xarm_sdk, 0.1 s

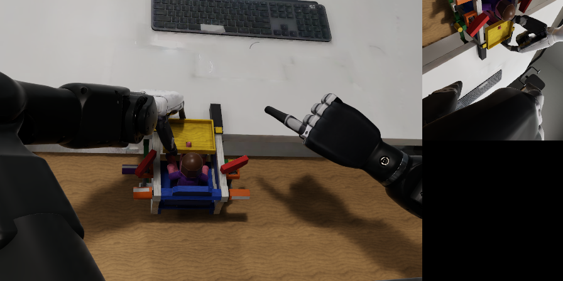R 446 -17 157, 59 55 -60, -7 77 64, 87, tips -22 68 170, -24 165 174, -27 102 120, -46 104 116, -64 103 111. L 504 147 28, -7 -35 -93, 99 -15 -2, 70, tips -7 75 167, -7 159 176, 7 99 121, 26 105 118, 44 109 116. Camera 8 192 713, 57 -13 -81, -2 -99 14
right.set_servo_cartesian([445.6, -16.5, 156.6, 133.1, 29.0, 157.5])
right.set_gripper_position(775)
right.move_thumb(-21.9, 68.2, 170.0)
right.move_index(-23.6, 165.5, 173.8)
right.move_middle(-27.0, 101.9, 120.4)
right.move_ring(-45.6, 104.1, 115.9)
right.move_little(-63.9, 102.5, 111.1)
left.set_servo_cartesian([503.6, 146.6, 28.3, -178.9, 20.8, 81.7])
left.set_gripper_position(642)
left.move_thumb(-6.9, 75.1, 166.8)
left.move_index(-6.7, 159.0, 176.3)
left.move_middle(6.6, 99.2, 121.4)
left.move_ring(25.7, 105.5, 118.1)
left.move_little(44.3, 108.6, 115.6)

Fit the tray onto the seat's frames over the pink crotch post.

right.set_servo_cartesian([445.5, -16.5, 156.6, 133.0, 29.0, 157.5])
right.set_gripper_position(820)
right.move_thumb(-21.9, 68.9, 170.0)
right.move_index(-23.7, 164.7, 174.0)
left.set_servo_cartesian([506.2, 147.7, 28.1, -179.3, 20.2, 81.7])
left.set_gripper_position(696)
left.move_thumb(-6.7, 75.2, 166.8)
left.move_index(-6.7, 158.7, 176.4)
left.move_middle(6.6, 99.2, 121.5)
left.move_little(44.3, 108.6, 115.7)
